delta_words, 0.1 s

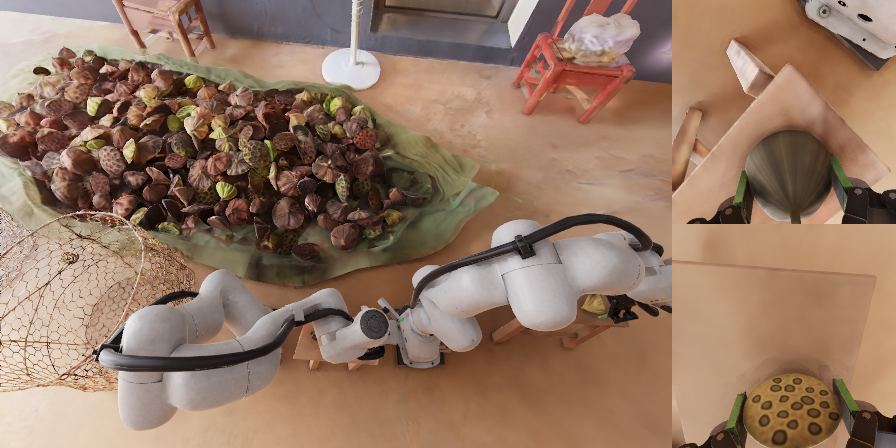R 859 992 224, -1 100 -3, 13 -3 -99, 78. L 96 1078 127, -1 100 3, 71 3 -70, 71. Camera 1257, 1 89 46, 100 -2 0

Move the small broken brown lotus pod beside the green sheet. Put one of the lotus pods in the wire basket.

R close 40 L tipaway 0 close 40
